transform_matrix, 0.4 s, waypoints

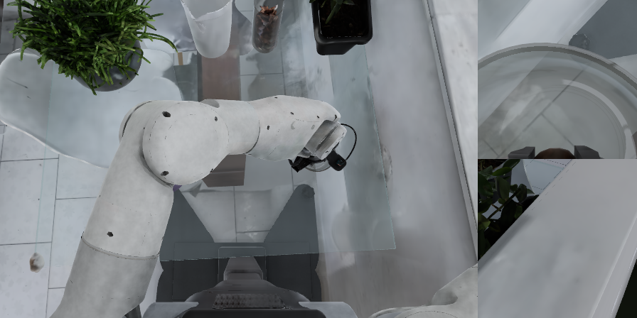R 563 -500 409, 72 41 -56, 50 -87 1, 80. L 357 -192 45, 2 -24 -97, -71 68 -18, 18. Camera 157 12 855, 22 0 -97, 0 -100 0
right matrix: 0.480 0.499 0.721 0.563 0.287 -0.866 0.409 -0.500 0.829 0.010 -0.559 0.409; gripper: 0.080
left matrix: -0.708 -0.706 0.021 0.357 -0.689 0.684 -0.240 -0.192 0.155 -0.184 -0.971 0.045; gripper: 0.018

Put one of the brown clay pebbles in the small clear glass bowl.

left matrix: -0.710 -0.704 0.020 0.356 -0.687 0.686 -0.240 -0.195 0.155 -0.184 -0.971 0.040; gripper: 0.005
